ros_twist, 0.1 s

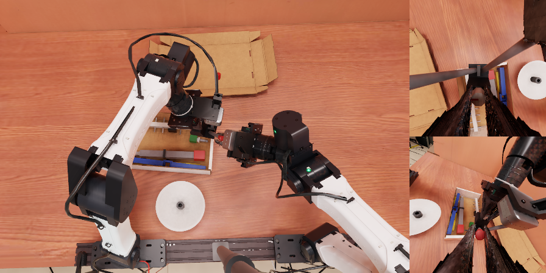R 265 -12 211, 37 85 -38, 89 -20 42, 13. L 326 46 161, -12 -38 -92, -96 26 2, 20. Camera 38 30 885, 33 0 -95, -3 -100 -1

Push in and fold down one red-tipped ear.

right_twist: {linear: {x: 0.013, y: -0.004, z: -0.011}, angular: {x: 0.06, y: -0.05, z: 0.03}}
right_gripper: {position: 0.009}
left_twist: {linear: {x: 0.000, y: 0.000, z: 0.000}, angular: {x: 0.02, y: 0.01, z: 0.01}}
left_gripper: {position: 0.000}
